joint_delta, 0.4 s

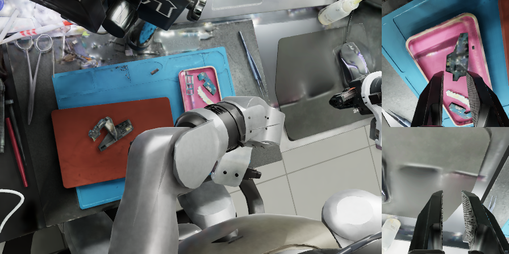R joints -48 -113 75 -5 -92 -50 -21, 123 -366 90, 0 -1 -100, -8 100 -1, 17. L joints -102 -15 -106 32 6 -27 -59, 145 -127 38, 0 0 -100, 52 85 0, 21. Camera 210 140 702, -6 -33 -94, -34 -88 33

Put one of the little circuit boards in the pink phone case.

R500500500500500500500499 L510498488485515507512479
